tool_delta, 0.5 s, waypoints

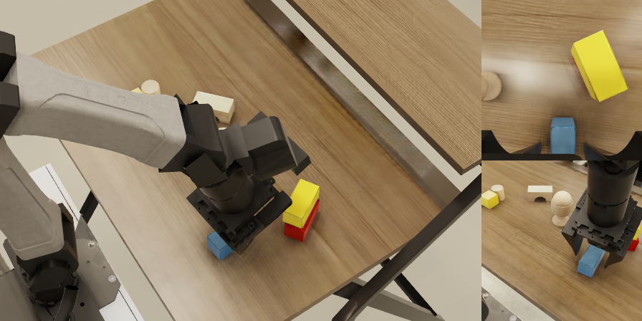R -21 875 474, 25 95 21, 63 1 -77, 57. Camera 900, 0 82 57, 100 0 0

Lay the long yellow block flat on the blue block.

R551513445506500480499
